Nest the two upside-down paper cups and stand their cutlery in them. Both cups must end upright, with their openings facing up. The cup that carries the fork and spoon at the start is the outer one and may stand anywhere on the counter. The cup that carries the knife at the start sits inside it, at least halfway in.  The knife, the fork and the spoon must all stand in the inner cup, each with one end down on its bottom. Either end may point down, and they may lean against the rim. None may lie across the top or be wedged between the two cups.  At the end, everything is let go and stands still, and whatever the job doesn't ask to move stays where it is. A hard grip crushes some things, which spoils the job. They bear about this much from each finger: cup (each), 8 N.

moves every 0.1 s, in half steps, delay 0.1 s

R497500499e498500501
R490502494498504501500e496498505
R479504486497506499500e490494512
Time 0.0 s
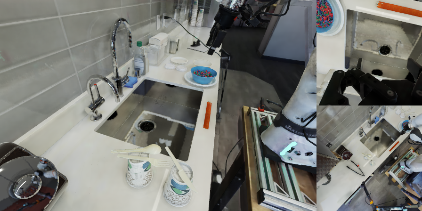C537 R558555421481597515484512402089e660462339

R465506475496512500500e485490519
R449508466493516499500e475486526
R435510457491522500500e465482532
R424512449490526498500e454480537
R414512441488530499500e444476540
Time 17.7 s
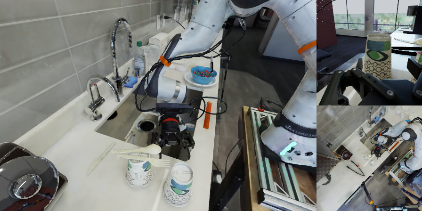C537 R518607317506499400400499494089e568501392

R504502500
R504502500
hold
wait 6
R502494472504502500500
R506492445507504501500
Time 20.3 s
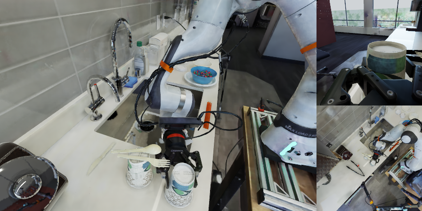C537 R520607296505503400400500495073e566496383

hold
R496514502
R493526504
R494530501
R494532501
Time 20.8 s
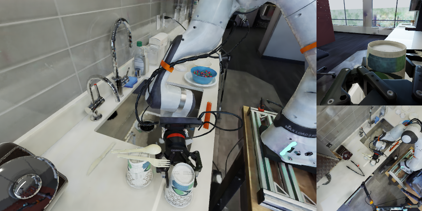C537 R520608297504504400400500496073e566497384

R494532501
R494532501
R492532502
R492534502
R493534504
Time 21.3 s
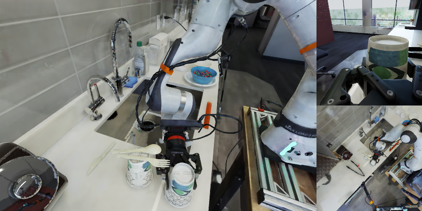C537 R520610297503504400400500497073e565499384

R495536503
R495536503
R496536500
R496516502
R498498501
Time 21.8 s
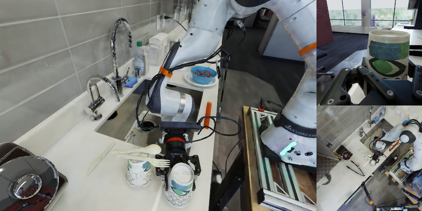C537 R520612297502503400400501498073e564500385

R503478501
R505458502
R507458501
R508466503
R508476503
R505484502
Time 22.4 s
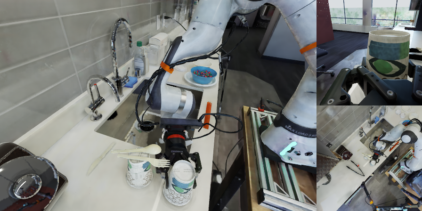C537 R520608297504505400400498496073e566497384

R504488500495498496500
R503490501495498496500
R501492502
R499494503
hold
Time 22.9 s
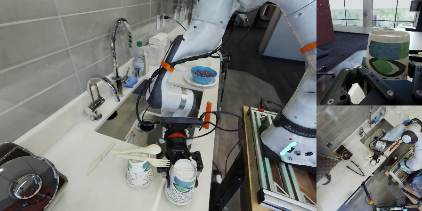C537 R521607297504503400400500496073e566496384

hold
R499502503
R499502503
hold
hold
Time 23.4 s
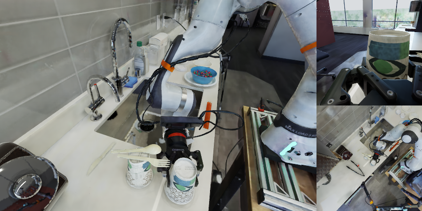C537 R521606297504503400400500496073e566496384

hold
hold
hold
R502504499
R502504499
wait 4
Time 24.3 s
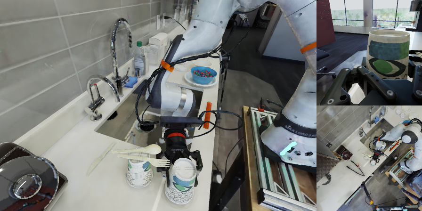C537 R521607297505503400400500495073e566496383

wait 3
R512500514
R523500531
R537498555500498500500
R548492572499496503500
R546488568
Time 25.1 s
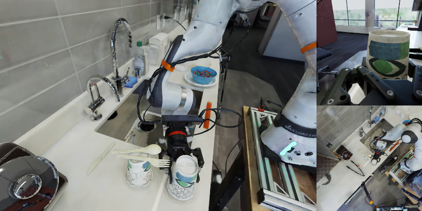C537 R525608303508503400400501492073e567496385

R538460575496488509500
R533438577494478514500
R518428574493470517500
R502428569494466519500
R495450543486476556500
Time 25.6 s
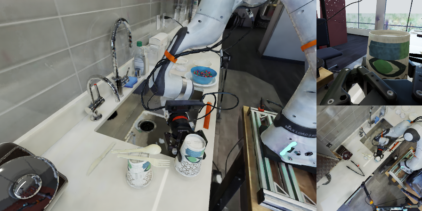C537 R531599318522499402403494479073e571493389

R492474520478488592500
R496490502466496623500
R500496496459500635500
R498500496456502642500
R495504496455504644500
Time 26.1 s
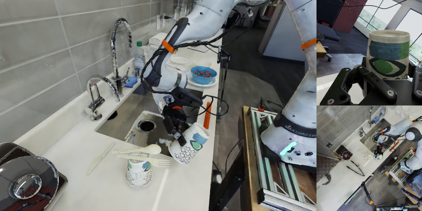C537 R531594321529501404431431478073e573493391

R495508494456504646500
R492508493455506649500
R491506491455506649500
R490504489455506649500
R492504488455506649500
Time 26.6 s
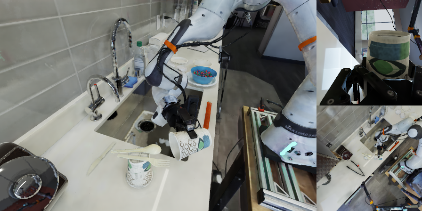C537 R531595322529501404513401503073e577496398

R492502488455506649500
R492502488455506649500
R492500488453506650500
R492500488453506650500
R492498488453506650500
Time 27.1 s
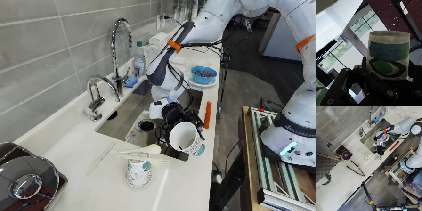C537 R532596322530501405584452526073e581501406

R487510480463510609500
R484520472474514567500
R480536461482516536500
R478544453487514522500
R478544453490514516500
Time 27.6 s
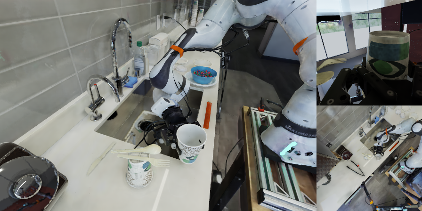C537 R531601319526499403596493526073e584509412

R482530464491510514500
R482528473493510513500e503548519
R480528483496508513500e505544518
R480528488497508513500
R478524489495510512500
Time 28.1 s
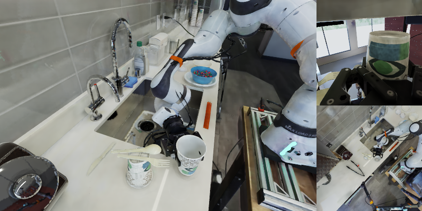C537 R531607314524497403597495524073e583516414

R479518490495510512500
R480518492497508511500
R484520495497508511500
R484520495497506513500e510536515
R484518495497506513500e510534515
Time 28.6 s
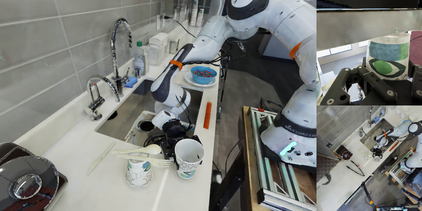C537 R530610314522497403597494523073e582520415

R483510493497506511516
R481502494497508511516
R481498494497508511513
R482496496497506511500
R482496496497506511500
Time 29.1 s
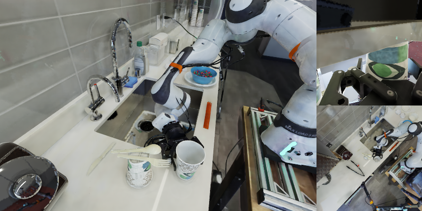C537 R530612314522497403597495522089e583522416

R484496495497506508500
R488496495496504506500
R494498496
hold
hold
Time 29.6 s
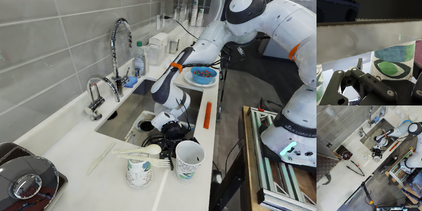C537 R528612313520496402598500520089e584524416

hold
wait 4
R507500505
R514500509
R509500540
R505498567
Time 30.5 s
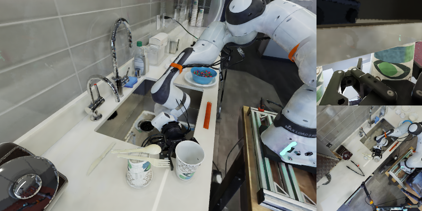C537 R528612314520496402598500520089e585524417

R504496570
R502488582505500497500e529474512
R500480588512498494500e528456506
R502476578514496493500
R497450560527496491500
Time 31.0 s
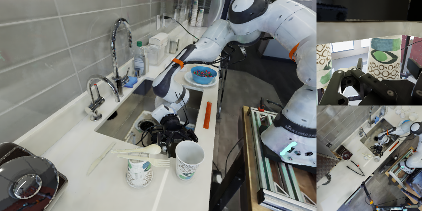C537 R526612327517499402598501517089e589521419

R495428539538496487500
R492410520551496485500
R493404508559496483500
R489408497563500483460
R485414492563504483460
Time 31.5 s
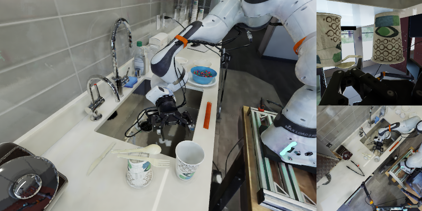C537 R520598333519521404598492518086e593502413

R477424489564510485460
R469432489564512485463
R454442485562514486473
R441448481562516486483
R429456476557516489494
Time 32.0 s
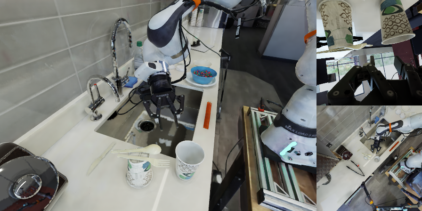C537 R510584330518553417598481509038e594479396

R419460474552518491500
R425468480541516492500
R423478486538514494500
R419486490538514494500
R415492492535516493500
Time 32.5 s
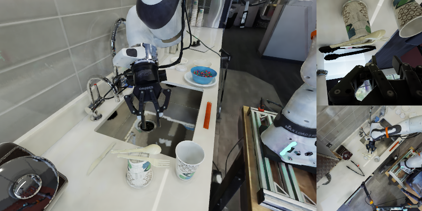C537 R496579325514573433597478497038e590472381

R410494487534516496500
R403498482534516496500
R402500480532516497500
R399510478529516496500
R396518477528516497500
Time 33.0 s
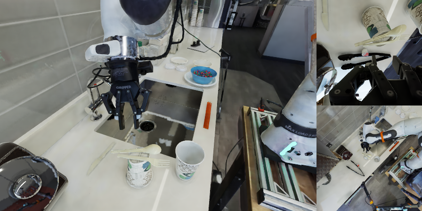C537 R481578321511586450597480485038e582474374

R395524480526516498500
R396536481526518498500
R398544485529518499500
R401548486529518499500
R410558490527518500500
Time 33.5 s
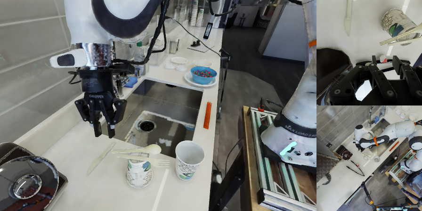C537 R465584319507594467595484475038e570482368

R417568495527518500500
R425574503528516502500
R437582510526516502500
R447582511524516503500
R454576512522516504500
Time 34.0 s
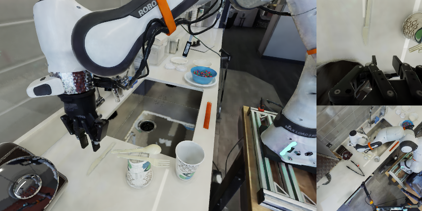C537 R454599320505598483593490466038e560492361

R463562510518514504500
R469548509516512505500
R475538508513512504500
R480528508513510504500
R481522507512510505500
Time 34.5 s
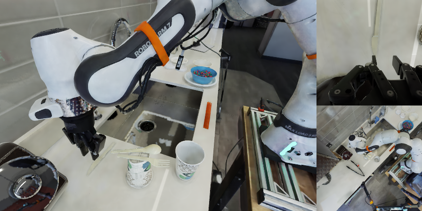C537 R452610322503600493592494461038e556499357

R482518505509508504500
R484516504509508504500
R484516504509508504500
R484516504509508504500
R486516503507508505500
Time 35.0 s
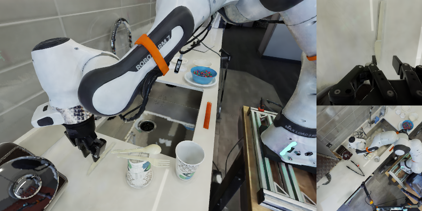C537 R451614324502600498591497459038e555500355

R485510501506508504500
R487504500504506503500
R486498498504506503500
R486496498502506504500
R487496500502506504500
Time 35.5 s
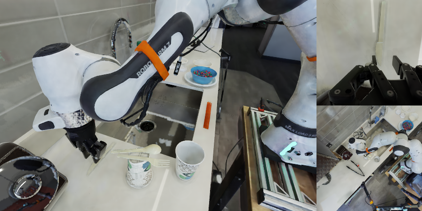C537 R451615324502600499591498458038e555501354

R488498499502506504500
R490498498
R492498497
R496500497
hold
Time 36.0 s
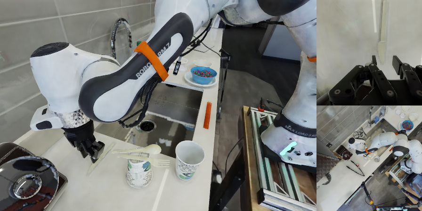C537 R449615324500600500590500456038e555501354

hold
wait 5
R499524494
R499550489
R497560490
R495560494
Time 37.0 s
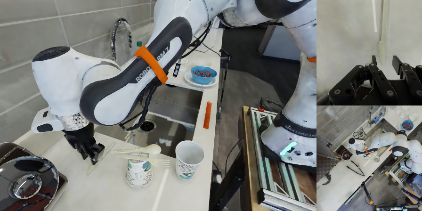C537 R450620323500600500590500456038e554503353

R494544496
R493528499
R491516500
R492512502
R495512503
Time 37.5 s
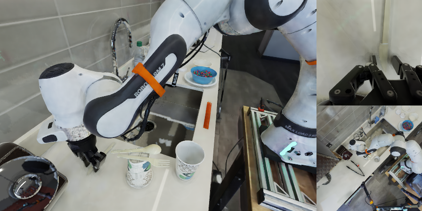C537 R449626322500600499589499455038e552508353

R496514502
R496518502
R499520503
R499520503504498500462
R499520503504498500462
R501520502504498498464
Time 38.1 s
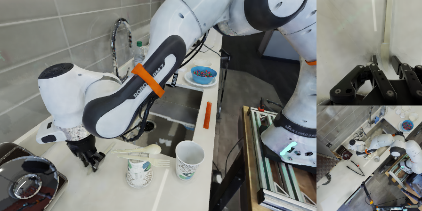C537 R448626323499600499589500455026e552508353

R506522499504498498475
R510522497503498496485
R510522497503498496487
R510522497501500497487
R510522497501500497487
R510522497
R510522497
R510522497
R510522497
R515502499
R518482500
R518458500
R520436499
R520438499
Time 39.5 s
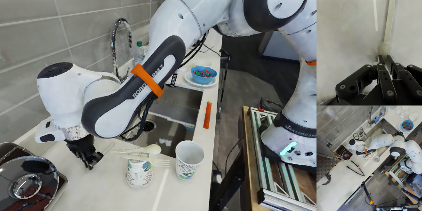C537 R447624323498600500589501455014e552508352

R523446502
R528462502
R530474502501500493490
R530480501501500493490
R528480502499500494490
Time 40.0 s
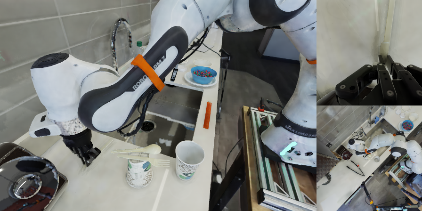C537 R447620323498600501590502456014e553505352

R522480500
R516484501
R510490502
R505496502
hold
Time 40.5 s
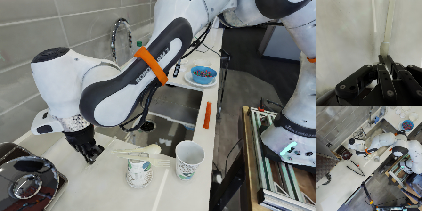C537 R450617323500600500590500455014e554502353

R497504499
R495504498
R495504498
R495504498
R495504498
R495504498
R495504498
R495504498
R509470495489494501490
R521436494476490501490
R545400495465484502490
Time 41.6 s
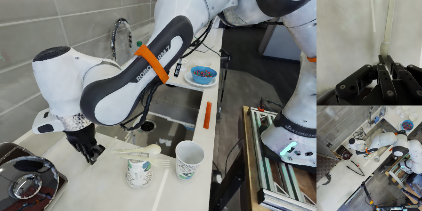C537 R451615321501600495590497457014e556499356

R564374503462482504490
R589364506462480504490
R605368503462480506490
R620384497463480508490
R631398496463480508490
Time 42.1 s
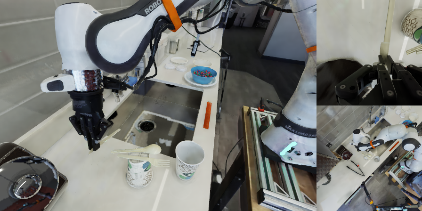C537 R461591319502594466594487468014e568486368

R641416495464480509490
R645428498465482511490
R638446501470484511490
R628460504477488512490
R617472505480488510490
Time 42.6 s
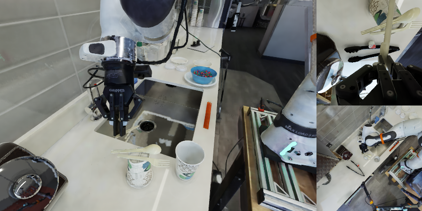C537 R483574315502580440597484483014e587471374

R614478502482490509490
R614480502482490509490
R612480503482490509490
R613484505484490508490
R607492511488490506490
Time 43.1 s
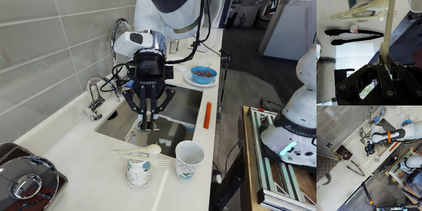C537 R501566312501566425599488491014e601462368

R583506514496492505490
R580516515500494504490e526484271
R583518509497494508490
R592506504488492513490
R583496505486492516490
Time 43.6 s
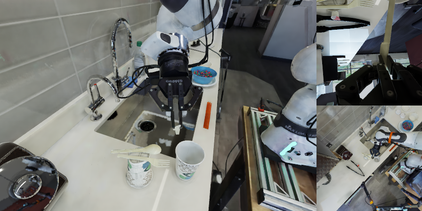C537 R516564310503554416599490498014e608457346

R578496507475492517490
R573496506466494517490
R560502503458494519490
R547506503449494519490
R525530501453496517490e462518724
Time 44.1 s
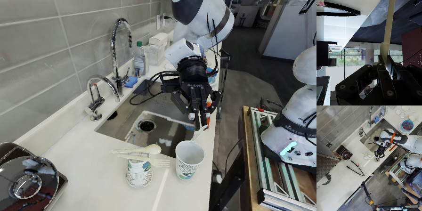C537 R529564310503539408600501504014e609458345

R510554502457496513490e450548771
R501548502468498507490
R499562498475498504490
R498574496486496503490
R499582498492494502490
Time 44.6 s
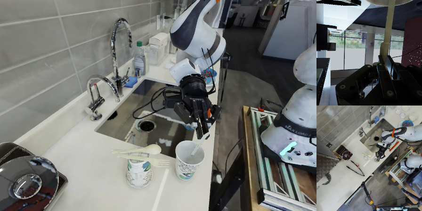C537 R530574311500523403600506502014e603463374

R499574498496494502490e459572613
R497566499
R496556502
R496550505
R497544504e484552562
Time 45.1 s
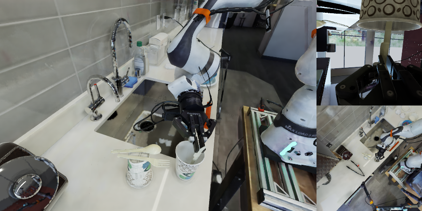C537 R530584310501521402600506502014e598473390

R500538504e489548557
R500534504
R500528504
R498526505
R501522506e504540547
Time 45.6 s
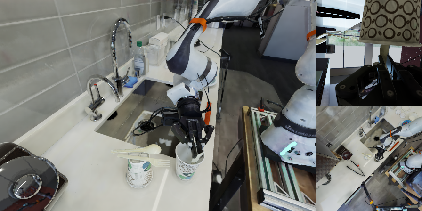C537 R530589309501521402600507503014e596479398

R505520509503496501515e511538548
R505514511502498499515
R505508509499498498515
R505506506501498497507
R506506504
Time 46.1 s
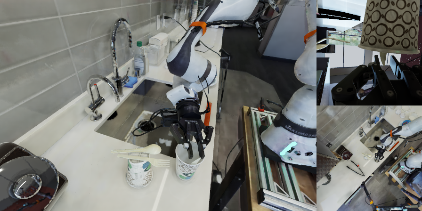C537 R530591310501520402600508502029e597483402

R505506502
R508508503504496498500
R505506502
R504504503
hold
